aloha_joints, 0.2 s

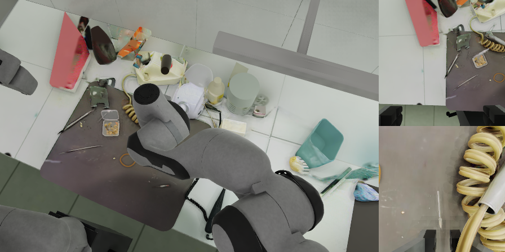R joints 36 53 21 -87 -22 133 14, 420 217 39, -3 -2 -100, 99 10 -3, 14. L joints 13 -34 21 -150 12 119 68, 308 553 337, 4 0 -100, 3 -100 0, 78. Camera 112 -33 1105, 33 14 -93, 39 -92 0
[0.220, -0.598, 0.359, -2.616, 0.210, 2.075, 1.179, 1.00, 0.624, 0.924, 0.364, -1.510, -0.380, 2.329, 0.241, 0.17]

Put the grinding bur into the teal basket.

[0.220, -0.598, 0.359, -2.616, 0.210, 2.075, 1.179, 1.00, 0.622, 0.906, 0.365, -1.549, -0.395, 2.369, 0.236, 0.21]
